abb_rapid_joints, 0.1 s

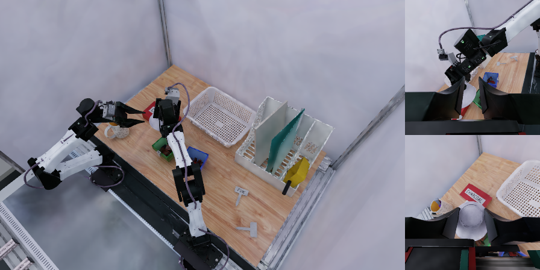R joints 56 113 100 -8 5 19, 333 182 253, 58 72 -37, 68 -68 -28, 61. L joints -5 24 38 -1 48 11, 188 165 362, 58 -80 14, -73 -59 -35, 30. Camera -169 -454 1235, 43 35 -84, 63 -78 0
T_ROB_R: MoveAbsJ [55.8,112.6,99.5,-8.1,4.8,18.7], vmax, fine, tool0;
T_ROB_R: g_MoveTo 61.1;
T_ROB_L: MoveAbsJ [-5.4,23.7,38.3,-1.4,48.0,11.3], vmax, fine, tool0;
T_ROB_L: g_MoveTo 30.5;

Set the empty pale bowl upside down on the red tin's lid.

T_ROB_R: MoveAbsJ [58.1,120.1,106.2,-2.7,7.4,12.3], vmax, fine, tool0;
T_ROB_R: g_MoveTo 19.9;
T_ROB_L: MoveAbsJ [2.9,25.6,41.7,-7.9,58.5,2.6], vmax, fine, tool0;
T_ROB_L: g_MoveTo 29.5;
